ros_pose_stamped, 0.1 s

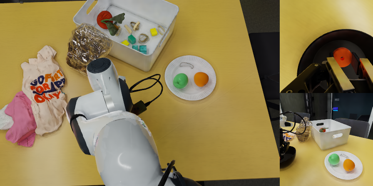R 289 34 70, -21 -8 -97, -43 90 2, 35. Camera -2 -5 1014, 40 -5 -92, -14 -99 0
pose: {position: {x: 0.2892, y: 0.0338, z: 0.0696}, orientation: {x: 0.219, y: -0.969, z: 0.017, w: 0.114}}
gripper: {position: 0.0353}

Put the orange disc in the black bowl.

pose: {position: {x: 0.2936, y: 0.0427, z: 0.0391}, orientation: {x: 0.254, y: -0.961, z: 0.003, w: 0.113}}
gripper: {position: 0.0000}
